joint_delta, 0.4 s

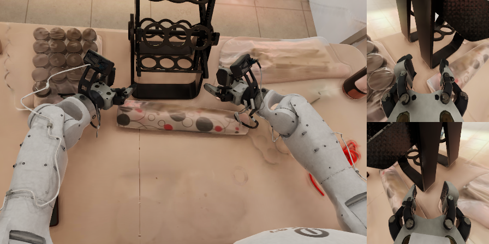R joints -57 -74 59 -58 -59 -31 13, 554 -44 94, 58 73 -37, 71 -67 -21, 64. L joints 65 -63 -66 -60 56 -34 -4, 543 219 93, 70 -60 -39, -58 -79 19, 62. Camera 149 199 859, 33 -18 -93, -5 -98 17

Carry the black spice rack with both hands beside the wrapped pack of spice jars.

R441577547347576506597501 L569581447373421499430499
